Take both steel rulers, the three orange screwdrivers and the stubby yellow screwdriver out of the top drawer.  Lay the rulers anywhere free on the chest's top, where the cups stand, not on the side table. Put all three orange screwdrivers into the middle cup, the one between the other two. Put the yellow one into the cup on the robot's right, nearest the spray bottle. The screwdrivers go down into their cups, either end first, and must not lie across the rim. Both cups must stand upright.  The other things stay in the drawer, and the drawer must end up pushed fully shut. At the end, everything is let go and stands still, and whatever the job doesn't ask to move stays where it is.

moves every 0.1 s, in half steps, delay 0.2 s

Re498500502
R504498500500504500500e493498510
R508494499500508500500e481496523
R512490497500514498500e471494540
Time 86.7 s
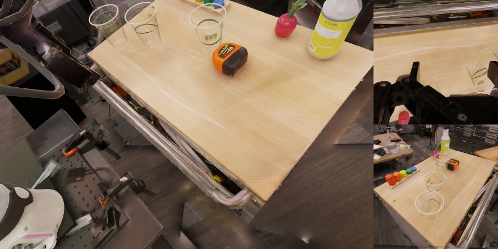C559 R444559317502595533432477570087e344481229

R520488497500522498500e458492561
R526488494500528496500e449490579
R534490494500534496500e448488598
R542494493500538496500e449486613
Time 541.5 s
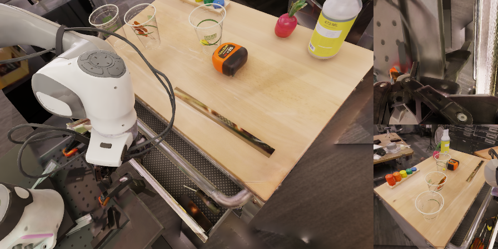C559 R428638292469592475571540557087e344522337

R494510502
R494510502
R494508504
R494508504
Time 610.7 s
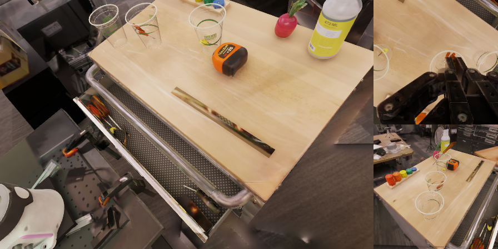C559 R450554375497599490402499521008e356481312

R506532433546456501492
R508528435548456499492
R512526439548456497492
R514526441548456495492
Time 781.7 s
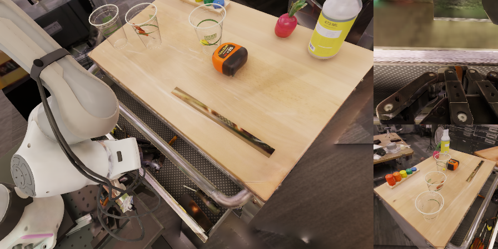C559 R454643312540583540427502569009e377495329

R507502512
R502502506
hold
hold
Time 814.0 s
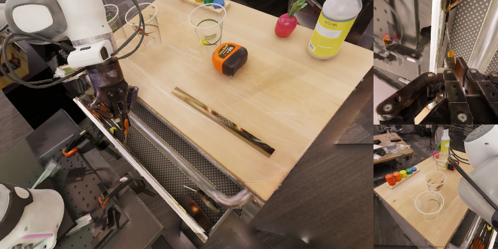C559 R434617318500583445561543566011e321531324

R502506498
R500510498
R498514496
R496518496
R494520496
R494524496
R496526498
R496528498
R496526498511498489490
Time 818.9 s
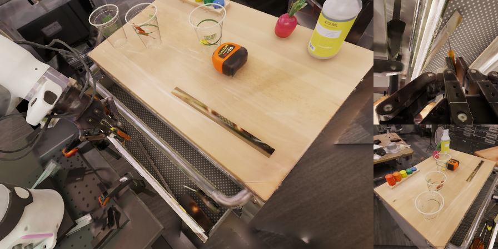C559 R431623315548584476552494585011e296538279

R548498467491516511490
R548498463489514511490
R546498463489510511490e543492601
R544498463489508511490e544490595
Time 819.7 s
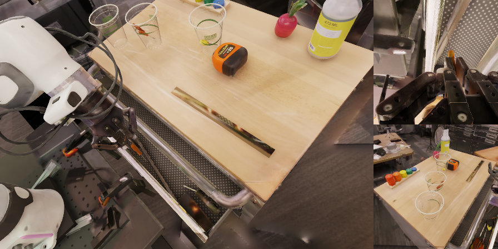C559 R443622302535585460567507574011e305539305

R530500474496498506490
R531500476e535486548
R531500482e533486542
R529500490504492494490
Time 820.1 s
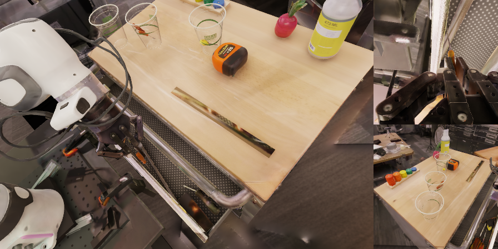C559 R446622297532585458569510572011e309539311

R528500496507490488490
R520504505512484475490
R512504505514480467490
R506500506514476461490
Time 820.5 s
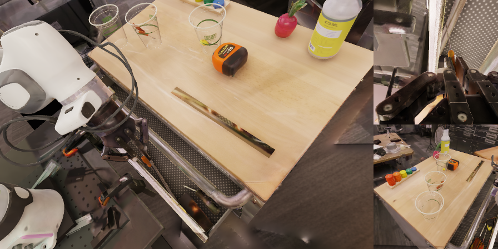C559 R450622296534585459569507572011e311539314

R500496506513474457490
R496496506511476455490e448506405
R498498506511478455490e456510415
R496496504508486467490
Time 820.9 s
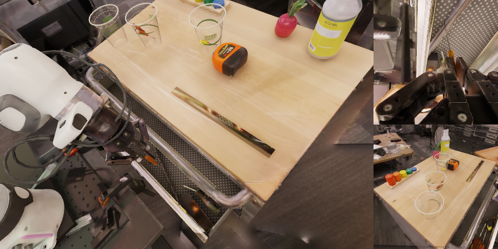C559 R452624297552580469562490578011e306542306

R496494502507492482490
R494494502505496492490
R496492500504498496490
R496492500504498496490
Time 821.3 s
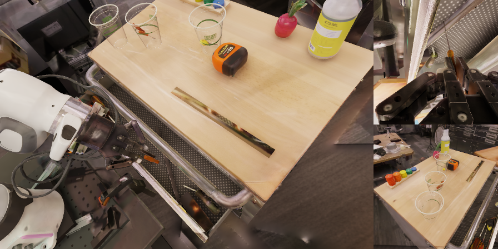C559 R452624297565572475554479582011e301546297

R496492500
R494494498
R494498496
R494498496
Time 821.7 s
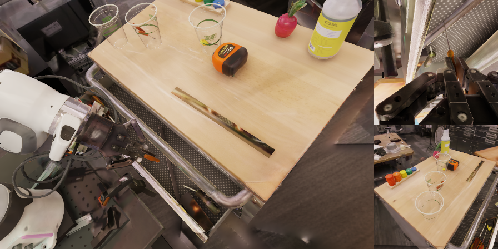C559 R452623298567571477553477582011e301545297

R496500496
hold
hold
hold
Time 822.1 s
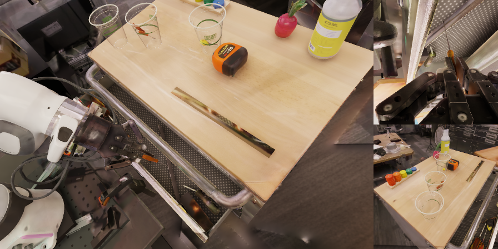C559 R452623298567571477553477582011e301543297

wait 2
R508500499502498494490
R514500499505498490490
R520500497507496486490
R524500498509496483490e502538506
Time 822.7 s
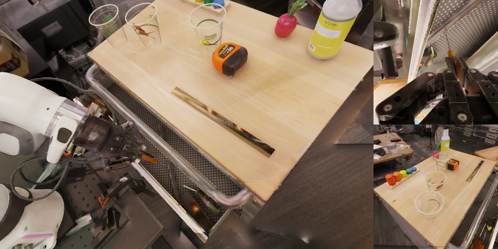C559 R451623297567571478553475581011e301543297

R528498500507494482490e505544510
R530502500507494484490
R532506498507496486490
R534508498507496486490e509560513
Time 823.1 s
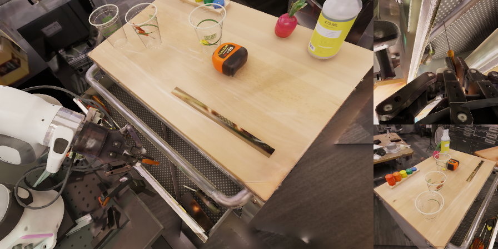C559 R452623295572567482550467580011e301545296

R536506498507496484490e509562515
R534508498507496484490
R530508500503498488490
R526508504499498492490
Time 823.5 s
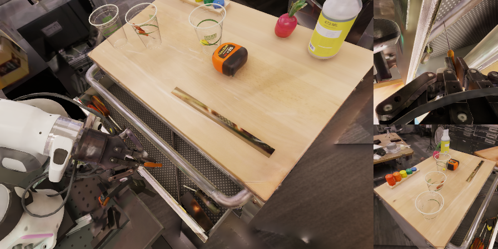C559 R454623294576564487547460578011e300549295

R523506509498498494490
R519506509
R517506509
R517506509
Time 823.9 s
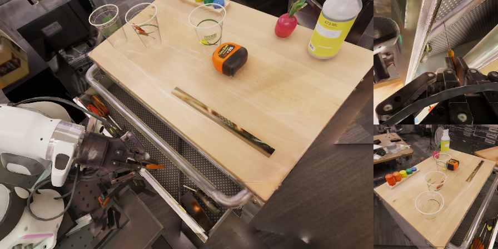C559 R456624293578561488546457578011e301552295

R516506507
R514504505
R508500503
R504500504
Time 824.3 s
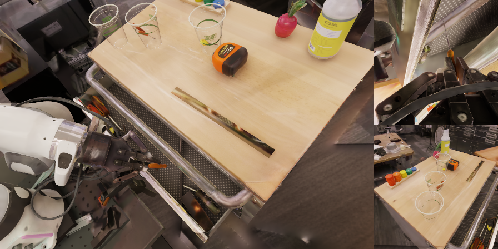C559 R457624294579561487545457578011e301554296

hold
R496500502
R494498500
R494498500
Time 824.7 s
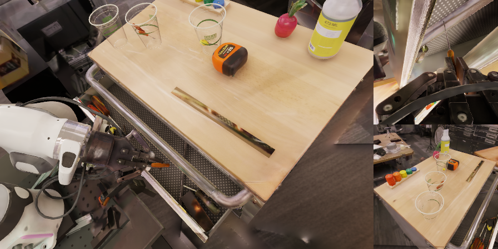C559 R458624294579560487545457579011e302556297

R494498500
R494498500
R494498500
R494498500
R494498500
R494498500
R494498500
R496498500
R496498498
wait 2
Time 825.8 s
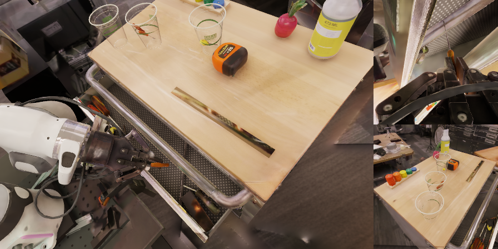C559 R458625294579560487545457578011e302556297

hold
hold
hold
hold
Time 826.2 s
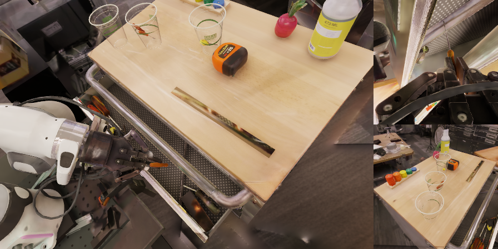C559 R457624294579560488545457579011e301554297

R492494501496500504490
R484486501495500510490
R478478503491502519490
R476474502490504525490e521384549
R478474499490506531490e532368562
R479478491488508537490
R485484487488512537490
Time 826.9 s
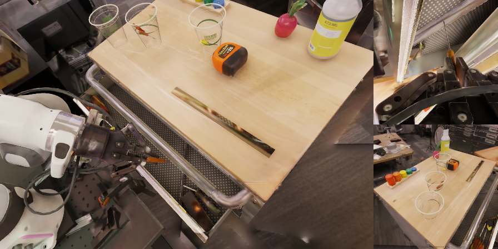C559 R456620296576563486546462581011e302547299

R487488485488512537490
R489490489488510535490
R490490493490508533490e557394540
R492488499490506533490e550410529
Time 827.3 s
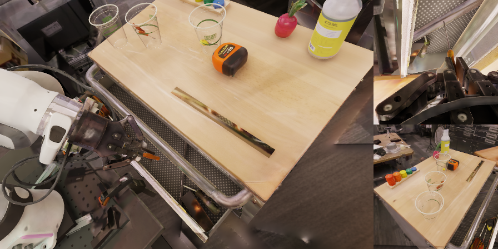C559 R455615296566573480553474581011e307531306

R492488501490508533490
R498466506490504537490
R503442512488502539490
R509416521489498543490
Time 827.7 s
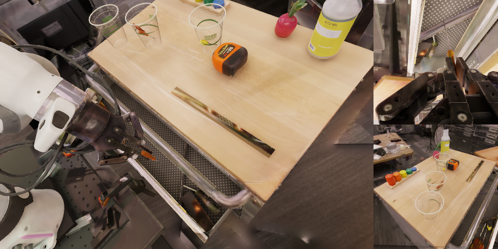C559 R454612296553581475557488582011e313519309

R512400533487494547490
R514384559488484537490e520502527
R519372573490478525490e508516524
R518368591489470511490
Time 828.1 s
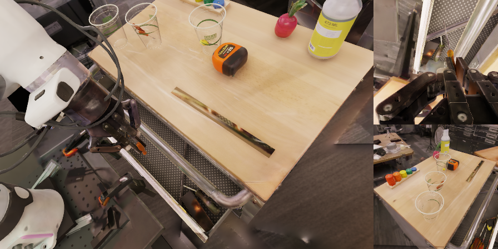C559 R453603298534590471555506583011e317511309

R511366602488466501490
R503368610490464495490
R495368615492462493490
R492374621492460493490
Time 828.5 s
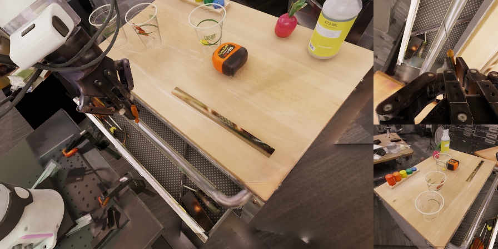C559 R454587311529593476541511591011e317509309

R490382625492460493490
R491404617492464495490
R495424607492468499490
R496440598492470501490
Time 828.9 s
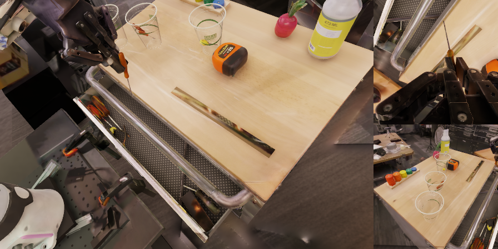C559 R453572329535592483520510597011e315509304

R499456572492478503490
R501464576494480504490
R503470582494478504490
R504472596494474506490
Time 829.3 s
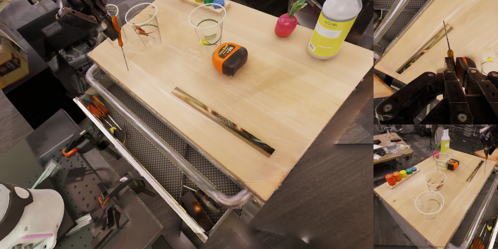C559 R451565343538592488505510599011e315507304

R507478580492480505490
R508480586492480505490e538480534
R510480590494478504490e540480535
R509480602494476504490
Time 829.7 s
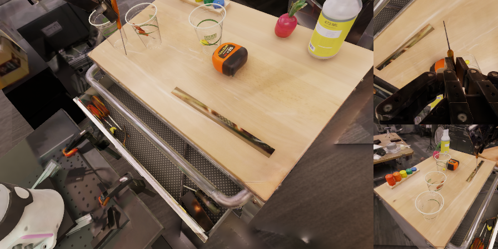C559 R450563354536593493492510599011e319503304

R506482586494482502490
R504482592496480504490
R504482596496478504490
R503482604496474506490
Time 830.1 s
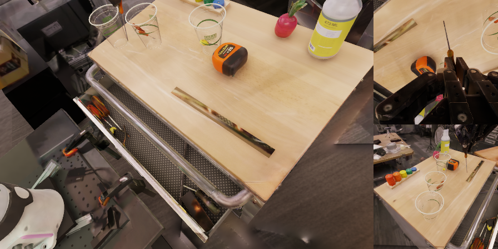C559 R450562366535594496480511597011e324500307

R504484590498480506490
R505486582498482504490
R505486574498484504490
R502488568498486504490
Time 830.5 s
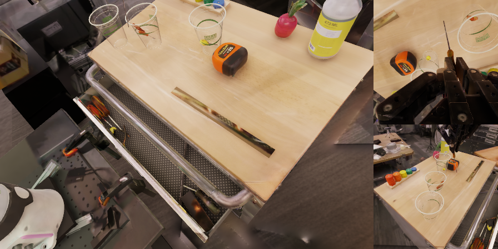C559 R450561376533595500469511595011e328497309

R502488564498488502490
R504488556496490502490
R503490548496490502490
R503490542496492500490
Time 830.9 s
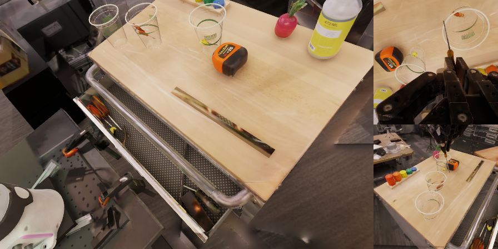C559 R450560384531595503462510592011e331495311

R502492538496494500490
R502492536496494500490
R502492536496494500490
R504492530
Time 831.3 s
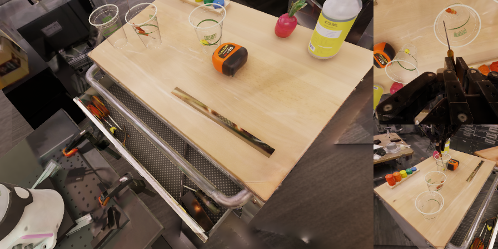C559 R450559388530595504458509590011e334494312

R504494524
R503494520
R503494516
R503494516
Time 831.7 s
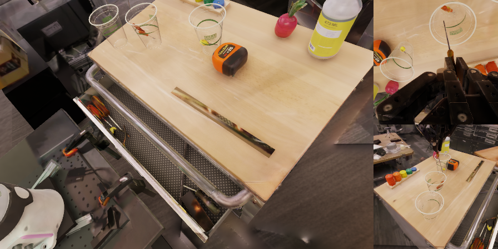C559 R450559390529595505456509590011e335494313

R503494516
R503496512
R502496506
hold
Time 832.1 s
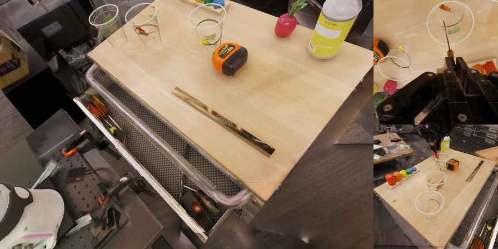C559 R449559392529596505456509589011e336494313

hold
hold
hold
hold
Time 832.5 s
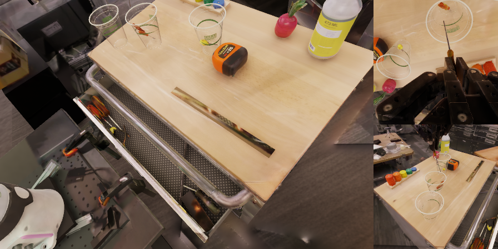C559 R450558392529596504455510589011e336494314

hold
hold
R501506512498486502490
R504510524496470506490
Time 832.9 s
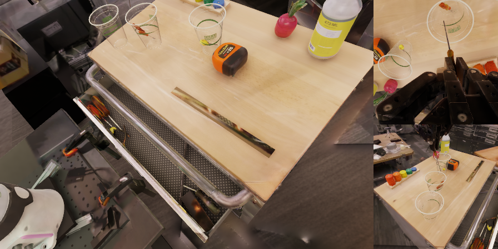C559 R450558392529596503456510589011e337494315

R508514534495454510490
R513514541495446512490
R517510545497442516490
R515508549499440518490
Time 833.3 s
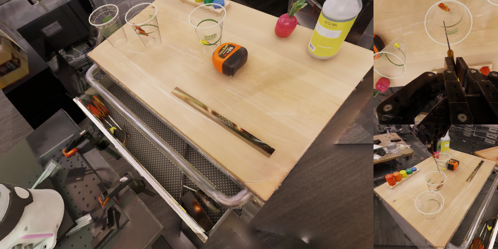C559 R450561394528596503446513583011e339493316

R513506551499438518490
R509504552499438518490
R507506546499438518490
R505508540499438518490
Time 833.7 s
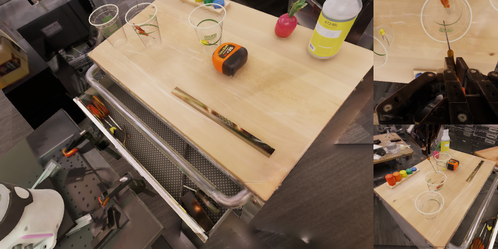C559 R452564400521598505426513566011e347490318

R502530524501452514490
R499550510503466512490
R494568494503478508490
R493582484504486504490
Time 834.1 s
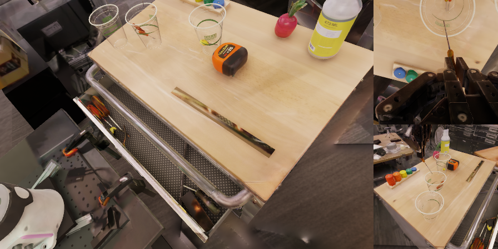C559 R453567404513599506412509546011e356488319

R495588478506490502490
R496584476508492501490
R499570480508494501490
R501558484510494499490
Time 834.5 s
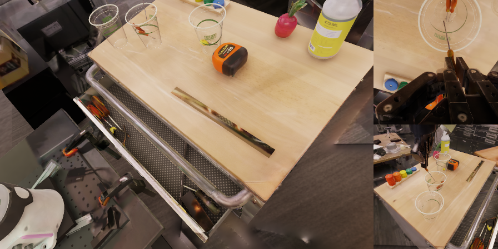C559 R452578401510599504409507542011e357488320

R501548488510494499490
R503542490510494499490
R504532494508494499490
R504528496508496497490
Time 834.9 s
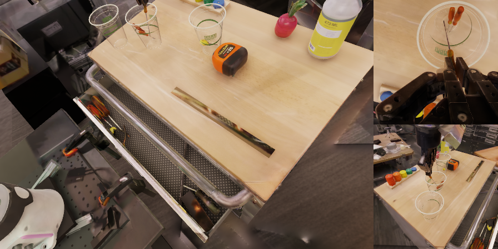C559 R452586398509599505409506541011e357489321

R506524496508496497490
R506524496508496497490
R506524496508496497490
R506526496508496497490
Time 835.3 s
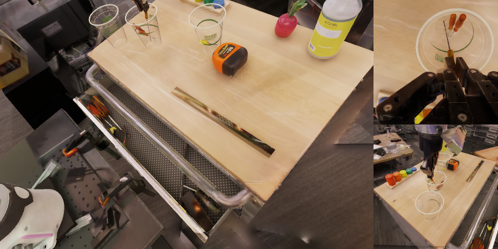C559 R451589397509599505409506541011e357489321

R506526496508494497490
R508520497508494497490
R508516499508496497490
R510510501508496497490
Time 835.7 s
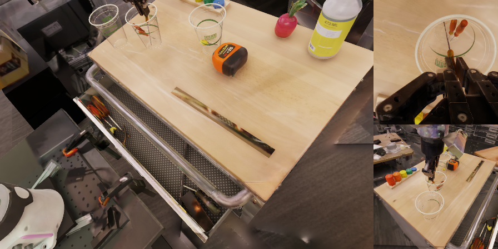C559 R451592396509600505409506541011e357489321

R508508501508496497490
R508508501508496495490
R508508501508496495490
R506508500506496498490
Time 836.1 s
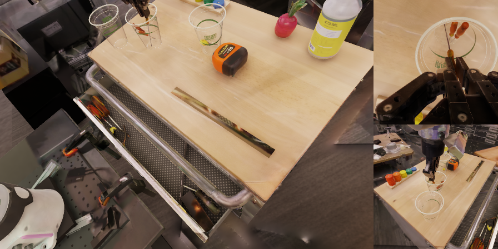C559 R451592396509599506409506541011e357489321

R502506500
hold
hold
hold
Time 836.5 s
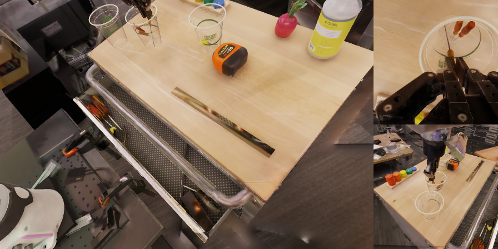C559 R452593396510599509408506539011e356489321

hold
hold
hold
hold
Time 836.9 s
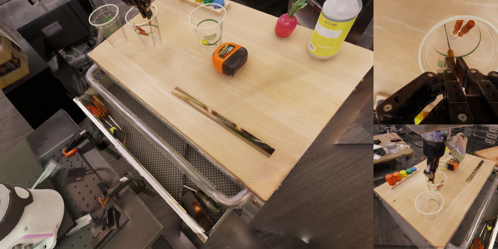C559 R452594396510599509408506539011e356489321

hold
R498498500500500500514
R498498498500500500508
R498492496500500500510
R497488492
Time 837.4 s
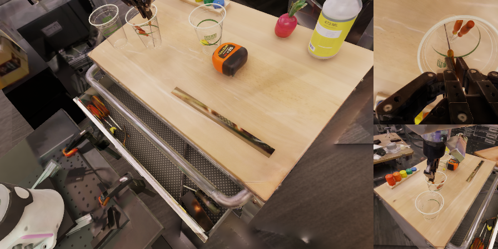C559 R452594396510599509408506539015e356489321

R497464488
R495442482
R488420473
R479408461
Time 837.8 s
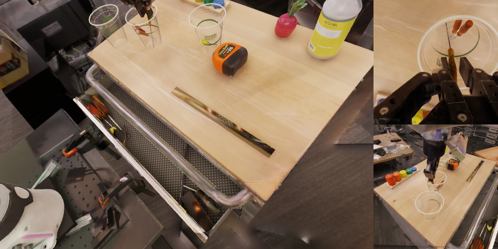C559 R452592396511599509408506539021e355488320

R468404442496502506500
R461402426496504506500
R466432438497504508500
R473464458495504508500
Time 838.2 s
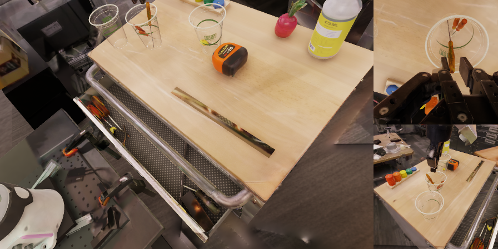C559 R451579392513599511408508538021e352485314

R482490473494504506500
R491500481492506505500
R493498482494506504500
R495494486494504502500
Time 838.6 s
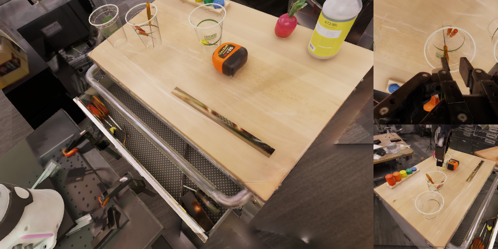C559 R448573387511599512407506537021e349481307

R495494490496504502500
R496494494
R496496498
hold
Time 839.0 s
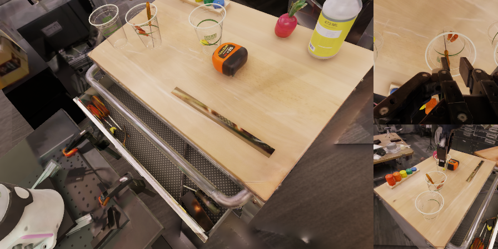C559 R448573385511599509408506539021e349481307

hold
hold
hold
hold
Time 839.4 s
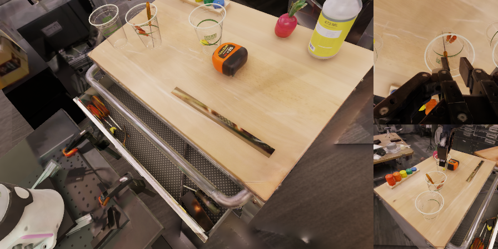C559 R447572385510599509408506540021e349480306

R504502498e500502504
R507508486498498502500e501506508
R514520467494498504500e499510516
R524536442492498507500e498518524
R537550415491496509500e494526536
R545562393491494511500e491538549
R548568377493494512500e486550561
